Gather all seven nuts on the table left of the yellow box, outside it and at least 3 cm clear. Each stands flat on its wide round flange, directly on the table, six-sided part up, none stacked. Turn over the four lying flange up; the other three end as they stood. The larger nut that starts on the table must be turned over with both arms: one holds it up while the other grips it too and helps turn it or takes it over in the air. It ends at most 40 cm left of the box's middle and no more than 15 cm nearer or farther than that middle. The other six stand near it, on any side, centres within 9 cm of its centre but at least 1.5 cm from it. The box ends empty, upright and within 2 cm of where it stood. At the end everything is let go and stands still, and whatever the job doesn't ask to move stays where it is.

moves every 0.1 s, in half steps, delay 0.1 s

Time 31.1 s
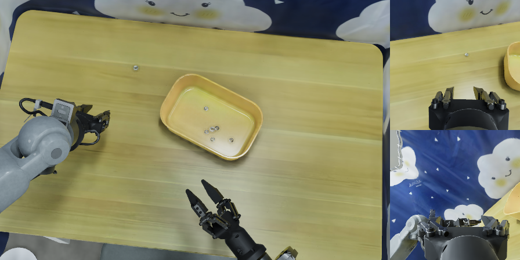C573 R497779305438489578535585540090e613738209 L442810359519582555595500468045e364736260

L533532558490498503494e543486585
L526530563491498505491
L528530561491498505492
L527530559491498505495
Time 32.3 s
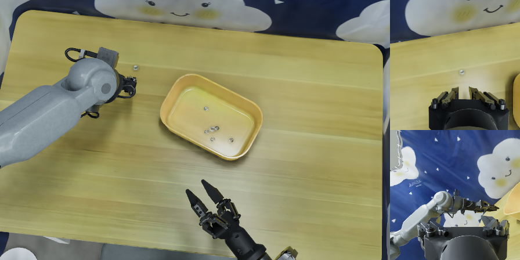C573 R497779305438489578535585540090e613738209 L456823383513589543595500470025e387730292

L502504516
L504506514498500502500
L505506509
L507504509498500500500e517468524
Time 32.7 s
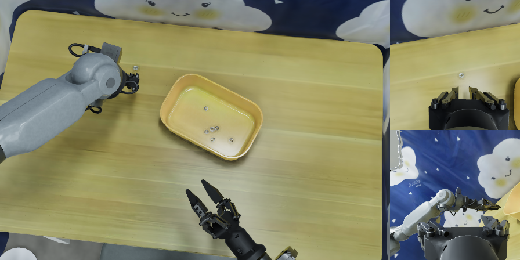C573 R497779305438489578535585540090e613738209 L457824385513590542595501470025e390726296

L503504510e518460528
L496500513
L497500504
hold
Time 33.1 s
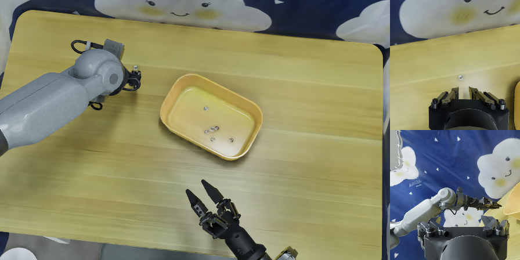C573 R497779305438489578535585540090e613738209 L458825387513590541595500470025e392722300

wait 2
L503502506
L503506510
L501508510
L497508510e516474518
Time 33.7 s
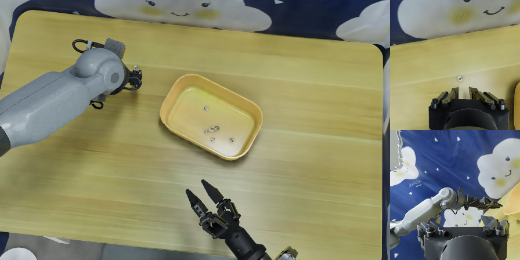C573 R497779305438489578535585540090e613738209 L459825387513590541595500470025e393721300

L499508510e519468522
L496506515
L497508512
L497508510
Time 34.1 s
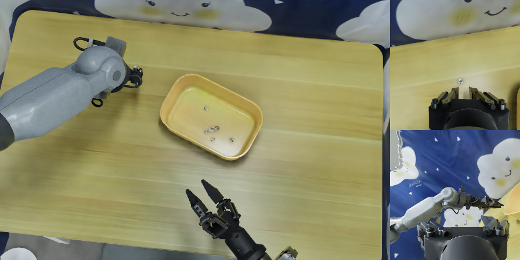C573 R497779305438489578535585540090e613738209 L459827390513590541595500470025e396718303

L499508508e518482514
L499510508e522478517
L497506512
L497506512
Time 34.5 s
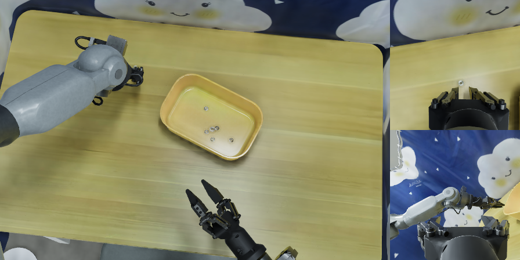C573 R497779305438489578535585540090e613738209 L459828391513590541595500470025e399715305

L499508510
L499510510e522490511
L499512508e524488513
L496506513
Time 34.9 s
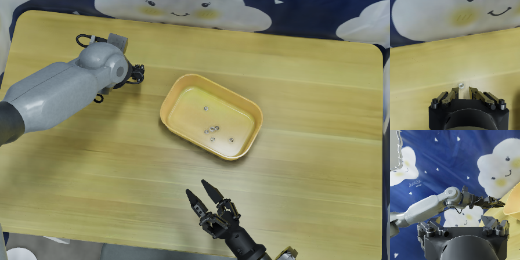C573 R497779305438489578535585540090e613738209 L460830393513590541595500470025e402715307

L497506512
L499506510
L499512504
L496514500e519494508
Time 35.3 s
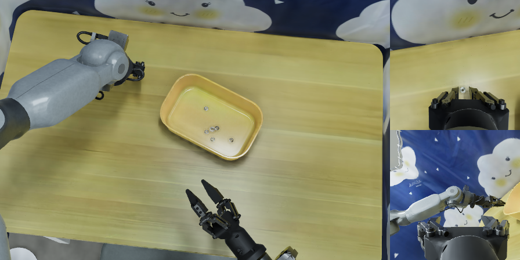C573 R497779305438489578535585540090e613738209 L460831395513590542595500470025e405714308

L498516500e521492509
L499508504
L499504504
L498504502
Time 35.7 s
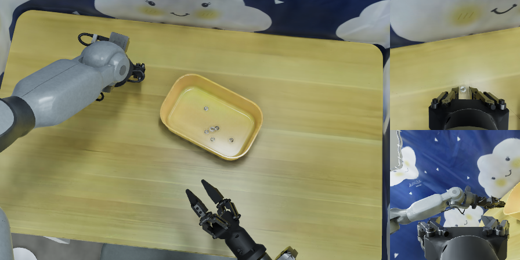C573 R497779305438489578535585540090e613738209 L459833395513590541595500470025e407713309

L500506500
L500508498e513492506
L500508496e515490506
L497510494
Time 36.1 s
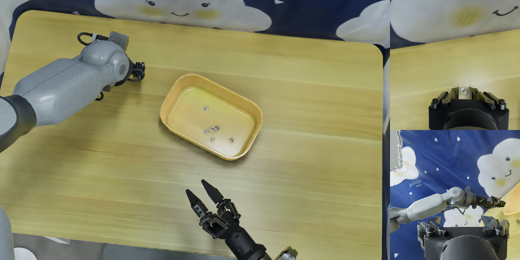C573 R497779305438489578535585540090e613738209 L460833396513590542596500471025e408713309

L500500500
hold
hold
hold
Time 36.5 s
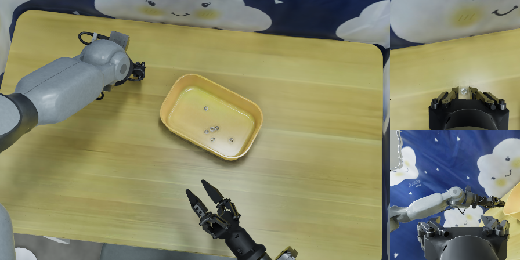C573 R497779305438489578535585540090e613738209 L460833396513590542595500470025e409712310

hold
L497500494
L497500490
L495500493
L498500496
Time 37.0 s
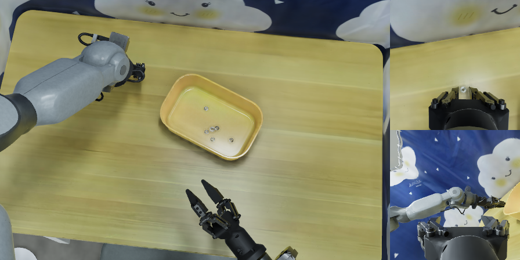C573 R497779305438489578535585540090e613738209 L459833395513590541595500470025e409711310

hold
L498500500500498500485
L498500500500498500485
L498500500500500500489
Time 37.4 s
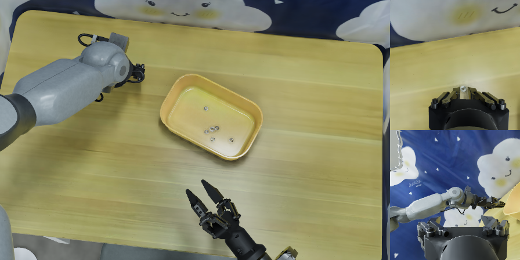C573 R497779305438489578535585540090e613738209 L459833395512590541596500470017e408711310

hold
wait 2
L498500500500500500505
hold
hold
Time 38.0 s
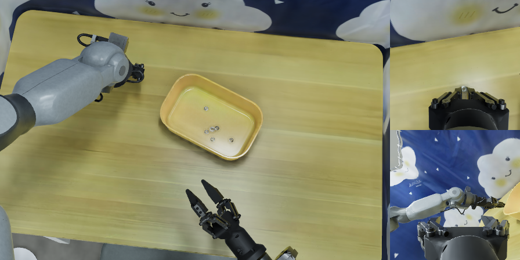C573 R497779305438489578535585540090e613738209 L459833395512590541596500470013e408711310

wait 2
R500502504504498498500 L502490500
R501502508506496497500 L502482500
R502500518513492494493 L507466493499500492500
R503498524519490492493e489516495 L510458485498498484500
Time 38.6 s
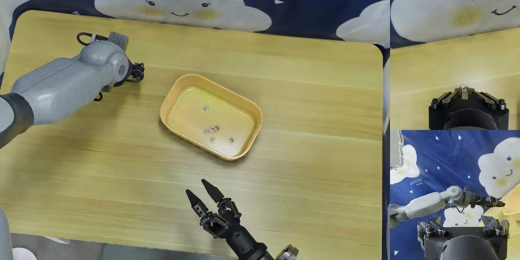C573 R497780306436488576535583543089e613738210 L459831395513590541595500470013e406710309

R506500530521488489489e487518496 L517458472495498474500
R508504531521490489493 L527464460492498465500
R508504531521488487490 L529468456491498461500
R506500532521488489493 L527468456493496461500
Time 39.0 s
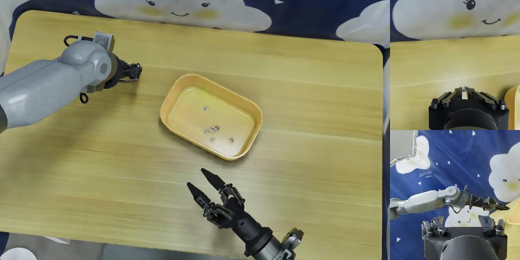C573 R497780310428484568537574557078e611741210 L463823389531587538594479472013e396706306

R506498534523488489490e488518518 L529468454493496461500
R504502532521488489493e486522518 L530472450491498461500
R506500534521488489490 L528472452491498463500
R506500534521488489493 L527470454491498463500
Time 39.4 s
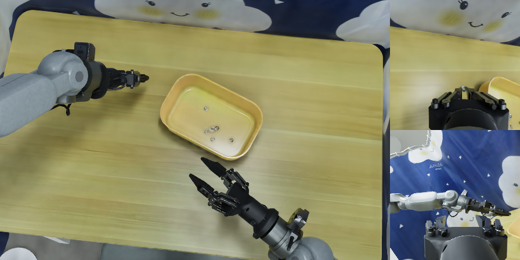C573 R498781315421480558536562570066e609744214 L469817380553577534585453475013e385707299

R506500535523488489490 L527470454491498461500
R504500534523488489493 L525472455491496461500
R504500534521488489491 L525474455489496461500
R504498534521486489494 L525472455489496461500
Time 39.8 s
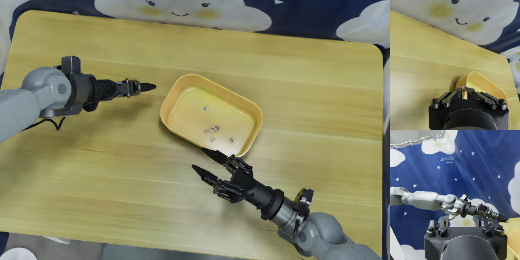C573 R499782320414479547533548581055e607746221 L474810371573561531568429480013e378710294

R504498534521486489490 L525472457491496463500
R506498535521488489493 L523472455491498463500
R504500534521488489490 L524472453491498461500
R504500534523488489493 L523472457491496461500e488542471
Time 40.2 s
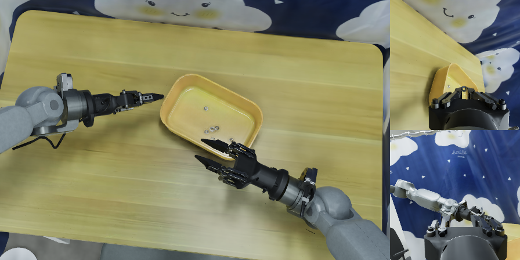C573 R500783326409480535528534590045e604748229 L480803362587540529546412486013e374715289

R502498534523488489490 L523474455491496463500e493544473
R502498534521488489493 L525472455491496463500
R504498532521486489491 L525472457491498461500
R504500532521486489494 L525472457489498461500
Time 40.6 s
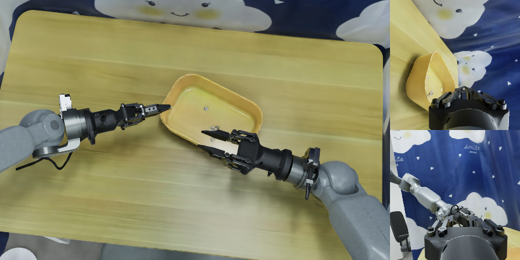C573 R501783331404483524521518596034e601750237 L485797353594516530520402492013e373723284

R500502532521488489491 L523478459489498463500
R497502529517490492493 L520478463492498467500
R496500521511492495500 L515488474493498479500e506536483
R490500513508496497500 L512488480496498482500e504530483
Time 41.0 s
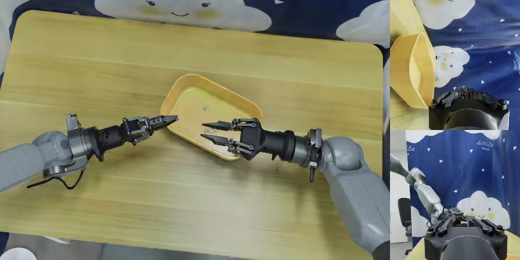C573 R502784336402487514514505599024e596750246 L489791345595495530495400498013e375730282

R485502508506498497500 L512486482496498482500
R484504504 L512492480496498484500
R489504505504498498500 L508492487497498488500
R491504505 L507494491497498490500
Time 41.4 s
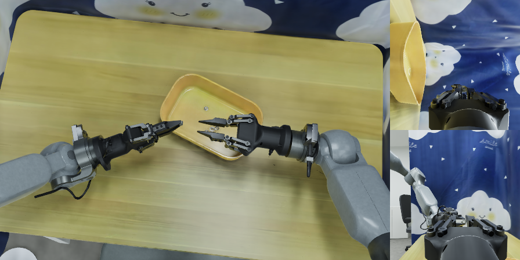C573 R500784337402488513512501599023e595751249 L491789342594485532484401500013e377735280

R492502503 L505494493499500492500
R490502499 L507496491499500492500
R488504499 L505496493497498492500
R486502502 L507496491497498492500
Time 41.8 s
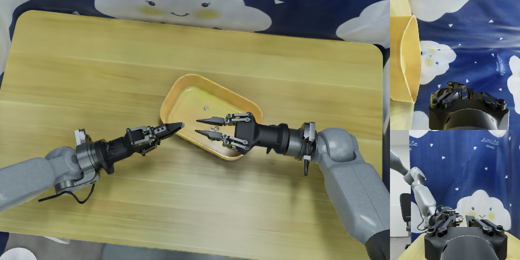C573 R498785338401489512512501599023e594751250 L492787340592479532478402501013e378737280

R488502501 L505496493497500494500
R492502501 L503498496
hold
hold
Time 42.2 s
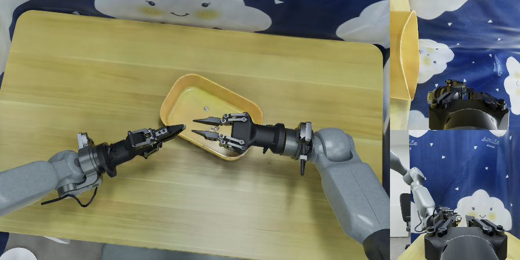C573 R497785338401488512512501599023e593752250 L493786339592477533475403502013e378738279

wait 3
R496502499
R490502499
R484504498500498500500
R481504496
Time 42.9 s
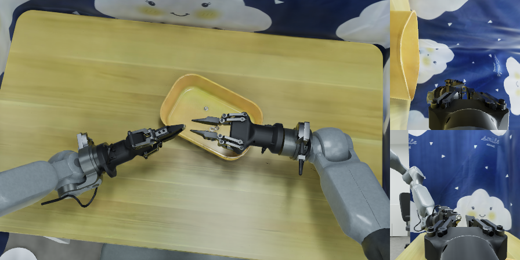C573 R495786338401489512512500599023e592752251 L493786339592477533475403502013e378738279

R484502498
R486502500
R486502500
R488502499
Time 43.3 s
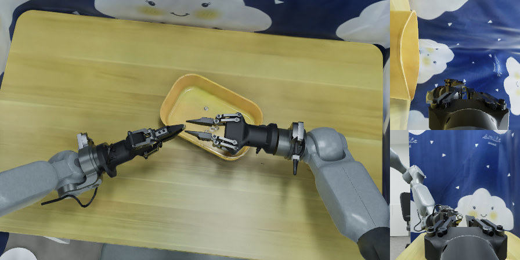C573 R493787338401489511511500599023e591752251 L493786339592477533475403502013e378738279

R490502499
R492502501
R494500501
hold
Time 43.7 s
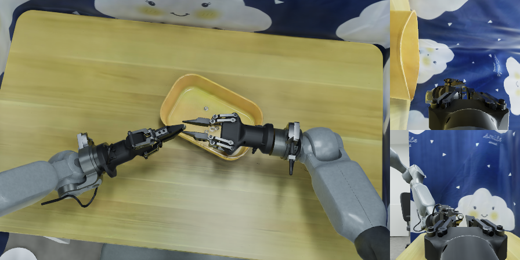C573 R491787338401489511511500599023e590753252 L493786339592477533475403502013e378738279

R500500500500498500485
R500500498500498500485
R500498500500500500490
hold
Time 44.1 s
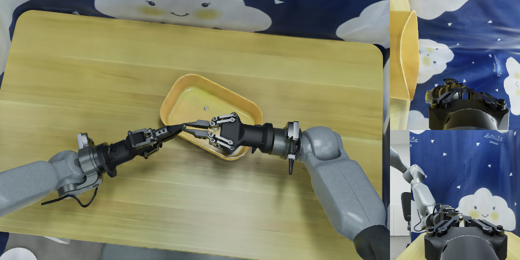C573 R490787338401489510510500599012e590753252 L493786339592477533475403502013e378738279

hold
hold
R500500500500500500505
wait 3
L502502500502500500514
hold
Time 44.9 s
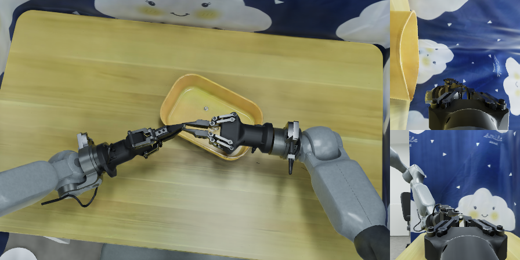C573 R490787338401489511511500599012e590753252 L493786339591477533475403502014e378738279

L500500500500500500496
L497498504500498500491
L497500504500498500493
hold
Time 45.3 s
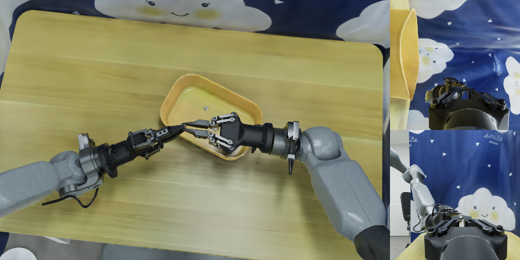C573 R490787338401489511511500599012e590753252 L493786339592476533474403502015e378738279

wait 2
R502500498 L496500502500500500507
R504500498 L496502500500500500507
R508502499500500498500 L484504502500500502505
R510504499499500494500 L474506503501500506500
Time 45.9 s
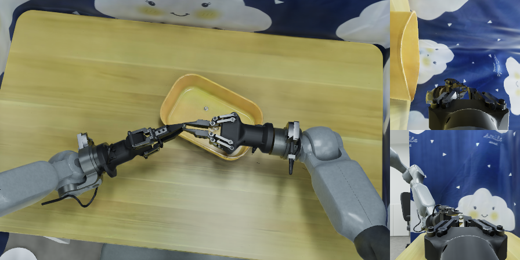C573 R491787338401489511511500599012e591753252 L493787339591477533475403502021e378737279

R500514500498500484500 L465514506502500518500
R488522501497500476500 L463516509503502526500
R480524502499498474500 L463512511504502532500
R476526503499498474500 L465512510504502536500
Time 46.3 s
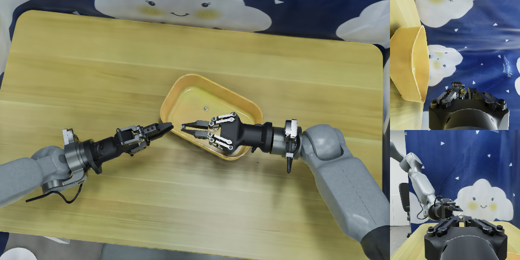C573 R490791339401501511511501599012e594750252 L485791341594490533490401500021e372732277

R474528503499500474500 L467508510506502535500
R472528503499498472500 L469508508506502535500e463460474
R472528503497498472500 L469510508504502536500e465464474
R472524505499500474500 L469506510504500534500
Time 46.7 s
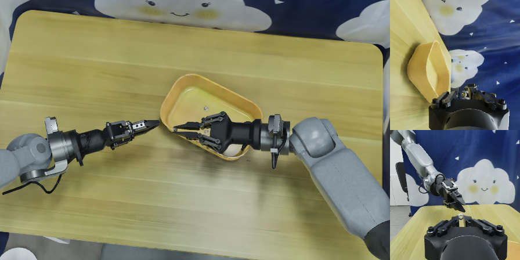C573 R485798340403521511511501599012e596746254 L477795344593516533517402497021e365722274

R472526501499498474500 L469508510506502534500
R472526501497498472500 L469508510506502535500
R470524506499498472500 L469512510504502536500
R466522504499498474500 L471508508504502536500
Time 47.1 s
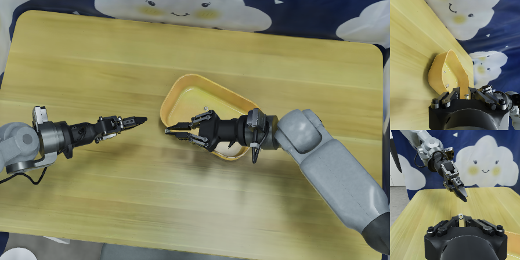C573 R481804341409540510512501599012e595743258 L469799347586539534543410495021e360715271

R466524504499498474500 L469510508504502536500
R466524504499498474500 L469510508504502536500
R464524504499498474500 L469512510504502536500e493490491
R464524504499498474500 L471510510506502535500e495494495
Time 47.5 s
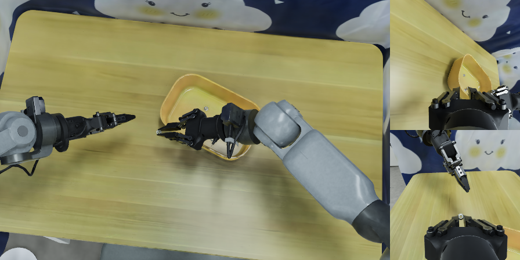C573 R476811342418557509512501599012e592741264 L461803350572560535566425493021e358710270

R464524504499498474500 L471510510506502535500
R464522504499498474500 L471510508504502536500
R464522504499496474500 L471510510504502536500
R462524505499496474500 L473512509504504536500
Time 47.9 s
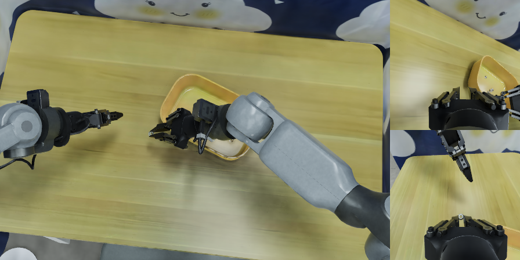C573 R471817342431572508512501599012e586740272 L452806353553576538584446491021e358708270

R465526508499498474500 L473514509504504536500
R465526506499498474500 L471514512504502536500
R466528506499498474500 L471514510504502536500
R468526506499498476500e440472550 L473512509504504534500
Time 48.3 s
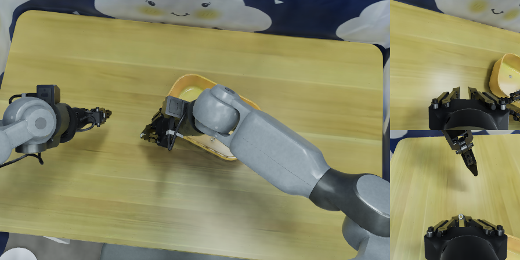C573 R466823343446584505512501599012e576738280 L445810355531586540595470490021e360708274

R476516505500500486500e458470539 L487506506502504520500
R489514507501498490500 L493504505502502516500
R499522506501500492500 L486508504502502518500
R497522504499500494500 L492506503502502516500
